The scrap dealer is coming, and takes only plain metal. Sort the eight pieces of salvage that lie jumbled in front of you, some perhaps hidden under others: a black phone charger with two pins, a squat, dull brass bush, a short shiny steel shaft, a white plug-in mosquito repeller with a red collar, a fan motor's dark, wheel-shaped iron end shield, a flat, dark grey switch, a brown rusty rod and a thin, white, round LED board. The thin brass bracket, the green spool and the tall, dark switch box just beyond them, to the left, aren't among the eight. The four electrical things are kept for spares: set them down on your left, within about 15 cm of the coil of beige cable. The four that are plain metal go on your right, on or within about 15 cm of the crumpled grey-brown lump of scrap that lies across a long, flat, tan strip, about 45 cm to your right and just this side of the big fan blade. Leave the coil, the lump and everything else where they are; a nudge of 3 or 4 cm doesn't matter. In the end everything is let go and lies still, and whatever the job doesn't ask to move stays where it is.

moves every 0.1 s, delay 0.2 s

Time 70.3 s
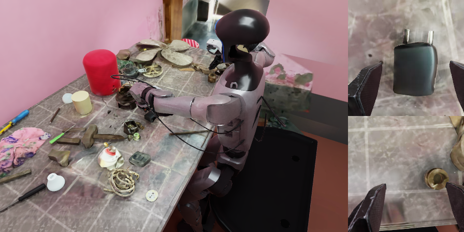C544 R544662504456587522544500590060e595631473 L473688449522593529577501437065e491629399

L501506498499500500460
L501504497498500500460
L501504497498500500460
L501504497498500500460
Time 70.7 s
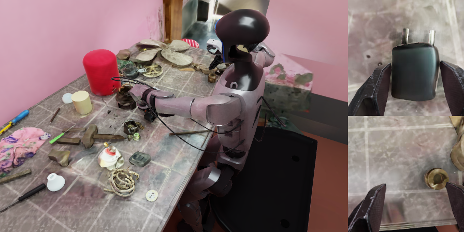C544 R544662504456587522544500590060e595631473 L473689449522593529578502437046e492631400

L501504497499500500460
L501498497
L501492498
L500480497
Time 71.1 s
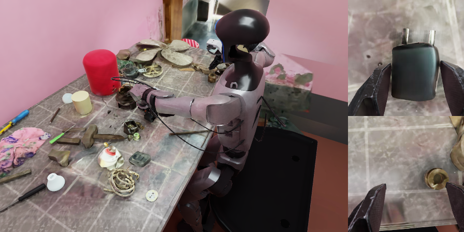C544 R544662504456587522544500590060e595631473 L473689449522593529578502437046e491629399

L500468500
L504457491504500496490
L508450482508500493490
L511448474511501491490
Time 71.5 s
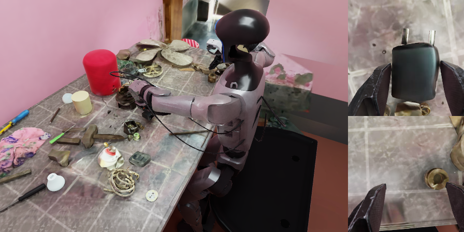C544 R544662504456587522544500590060e595631473 L471681447520594528578502437046e488624393

L515449475512503490490
L515458482511504491490
L512465487510503493490
L509478497507503496490
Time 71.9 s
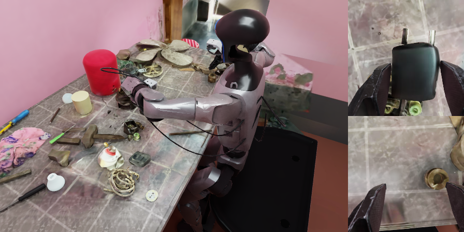C544 R544662504456587522544500590060e595631473 L472666434528589537580500439046e484615379

L506485503505502498490
L503491506504502499490
L502491506504501500490
L502491506504501500490
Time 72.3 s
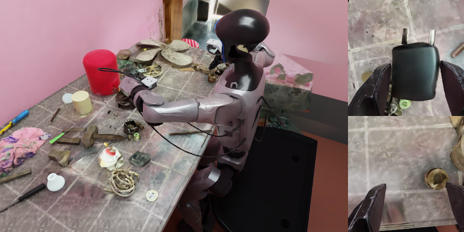C544 R544662504456587522544500590060e595631473 L474663432531586539578500438046e484613373

L502492505503501500490
L501494504
L500496502
L500498502
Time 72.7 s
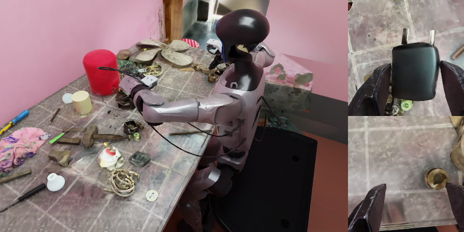C544 R544662504456587522544500590060e595631473 L474661433532586541578501437046e484613373

hold
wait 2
L499502497501500500490e500502496
L495507487502498500490e501506488
L490515473503497500490e503511475
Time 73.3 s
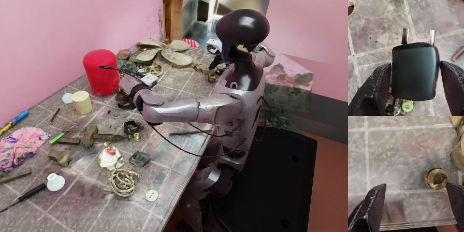C544 R544662504456587522544500590060e595631473 L474660434532585542578502437046e485614372

L486523457502496502490e507514465
L487527444501497504490e512514457
L491529433499498506490e518511453
L498527426497499507490e524506452
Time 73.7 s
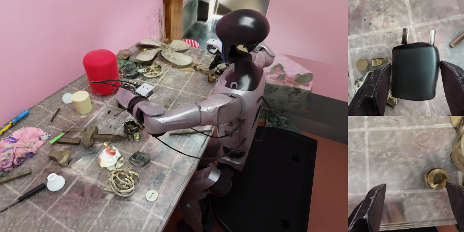C544 R544662504456587522544500590060e595631473 L469667419530584546582502443046e487617361

L506524422495501508490e529500455
L514518423492503507490e531493461
L520512429490506506490e530488469
L522507438490507504490e527485477
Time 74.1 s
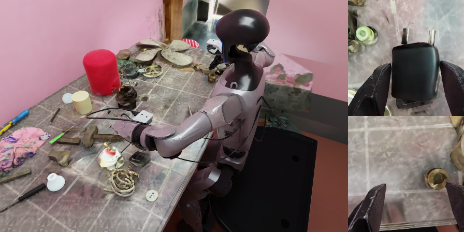C544 R544662504456587522544500590060e595631473 L470676391522589540583505444046e496617346

L520504451491507502490e521486485
L515502469494505501490e513491492
L510503483496502499490e507496496
L507504491497500499490
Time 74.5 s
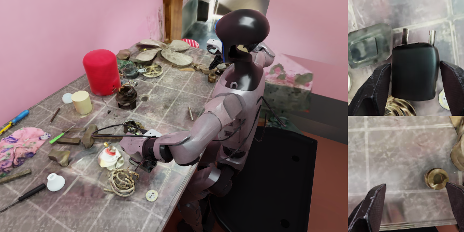C544 R544662504456587522544500590060e595631473 L476677374520593530579503438046e503614339

L504503494
L504504494
L503504493498499498490
L503504493498499498490
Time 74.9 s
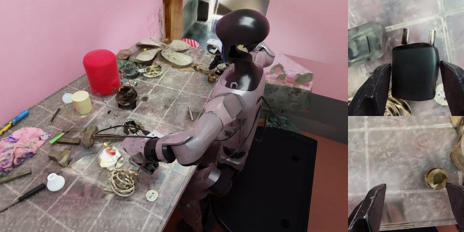C544 R544662504456587522544500590060e595631473 L477677373520593530578503437046e504613338

L503503495
L502502497
L501501497
L501501498
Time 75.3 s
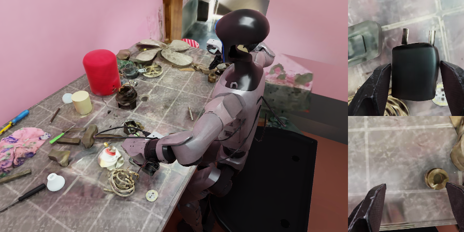C544 R544662504456587522544500590060e595631473 L478678372521593529578502437046e505613338

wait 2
L500506499
L500512499
L499516500
L500517502
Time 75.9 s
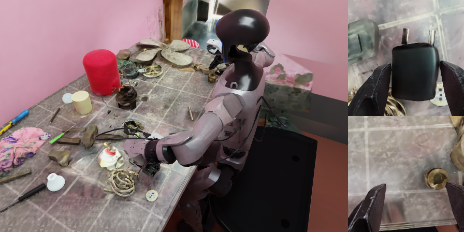C544 R544662504456587522544500590060e595631473 L478680371522594528578500438046e504614338

L499513501
L500513501
L499514501
L500517501
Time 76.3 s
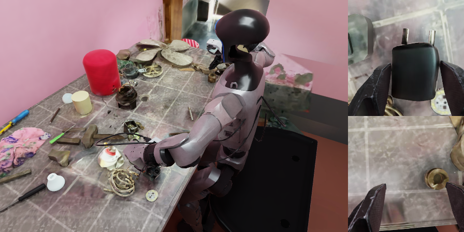C544 R544662504456587522544500590060e595631473 L478685371522594528578501437046e503616339

L500512501
L500509501
L500507501
L500506502500500500518
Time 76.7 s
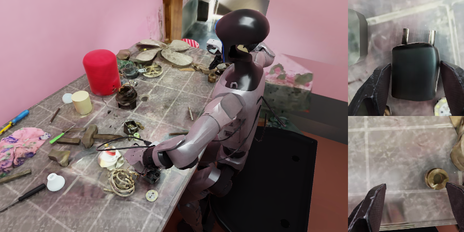C544 R544662504456587522544500590060e595631473 L478689371522594528578501437046e502619340

L500503501500500500518
L501503501500500500516
L501502501
hold
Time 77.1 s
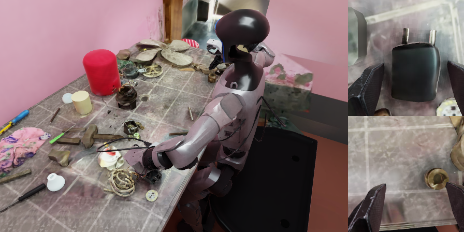C544 R544662504456587522544500590060e595631473 L478690372521594528578501437062e501619340

hold
hold
L500488499
L498476498
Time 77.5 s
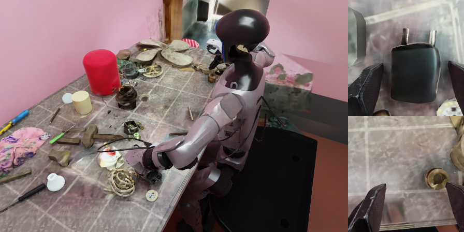C544 R544662504456587522544500590060e595631473 L478690372521594528578501437062e502619340

L498458499501500500512
L498448502502500500512
L500452503501500500515
L501462505502500499509
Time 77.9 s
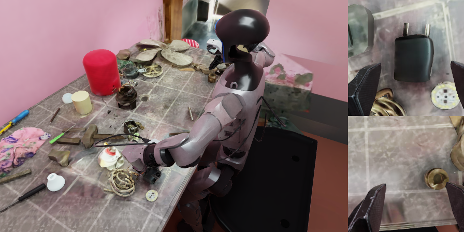C544 R544662504456587522544500590060e595631473 L476679370520594527579501438073e504614339

L502479504501500499505
L500489503
L499495502
L499496503
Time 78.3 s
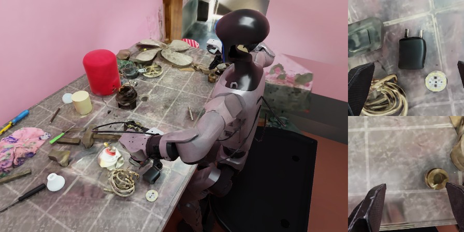C544 R544662504456587522544500590060e595631473 L477670370521594527579501438081e507610337

L499497503
L499497503
L499498502
L499498501
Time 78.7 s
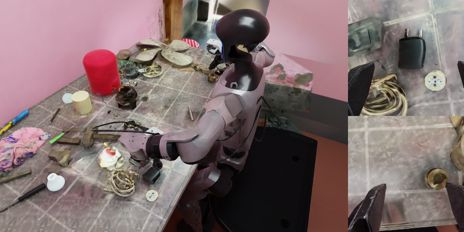C544 R544662504456587522544500590060e595631473 L477670370521594528579501438081e507609337

hold
hold
hold
hold
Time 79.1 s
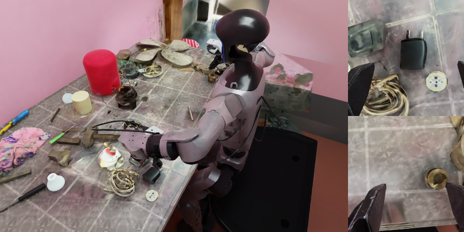C544 R544662504456587522544500590060e595631473 L477669371521594528578501438081e507609337

R498501500500499501500e500500500
R493501499500497502500e499501501
R484502498499494505500e496503502
R476503497499492506500e493504503
R467503495500489509500e490506504
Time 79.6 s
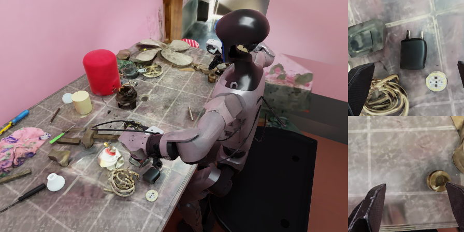C544 R542662503454586519540501591060e594631473 L477669371521594528578501438081e507609337

R462504491500485510500e488507505
R456504487500481511500e486508505
R453504482500477511500e484508506
R452505475501473510500e482508507
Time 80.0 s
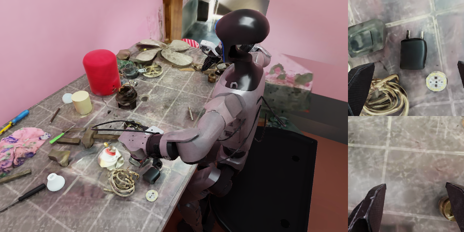C544 R529663500441580510524505597060e591633475 L477669371521594528578501438081e507609337

R454505467502469510500e481508506
R456506460504466509500e480507506
R461507453505462507500e478506506
R468509447506459505500e477505506
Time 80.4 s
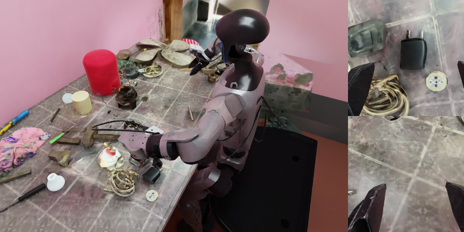C544 R513664490431571489489505599060e584636477 L477669371521594528578501438081e507609337

R477512443507456503500e476504505
R487515442508454501500e477503505
R497518443509453499500e477501504
R507521447510453497500e478500504
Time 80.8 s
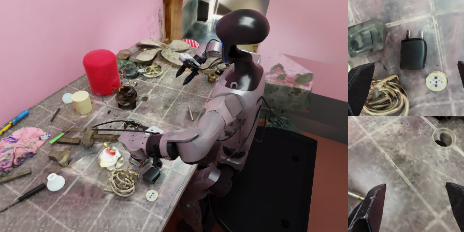C544 R505667472440570461442496581060e576637479 L477669371521594528578501438081e507609337

R515522453510454496500e479500503
R521522461511455495500e480499502
R525522470511458494500e482498502
R527520479511462493500e483498501
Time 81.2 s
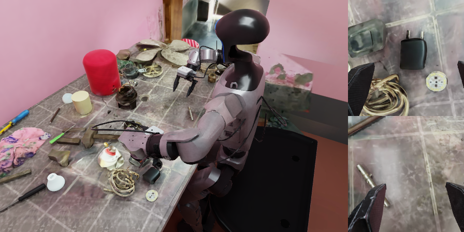C544 R508673457466576445411492545060e570637481 L477669371521594528578501438081e507609337

R525517486510467493500e486498501
R521514491509473494500e488498501
R516510495507479496500e491498501
R511506497504486498500e494499500
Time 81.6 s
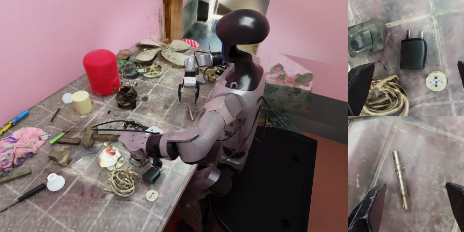C544 R518680451499585448400498499060e564636481 L477669371521594528578501438081e507609337

R504502497502493499500e496499500
R500499498501497500500
R498498498
R497498498
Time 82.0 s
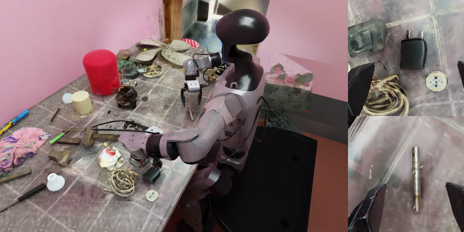C544 R521682451507587451401501488060e563636481 L477669371521594528578501438081e507609337

R497497498
R497497498
R498498498
R499499498
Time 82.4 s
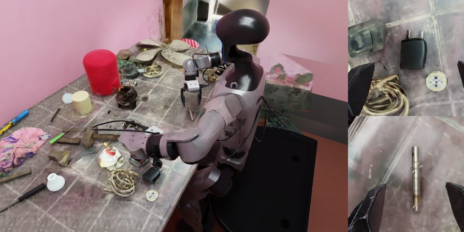C544 R521681451507587452401501488060e562635481 L477669371521594528578501438081e507609337

hold
hold
hold
hold
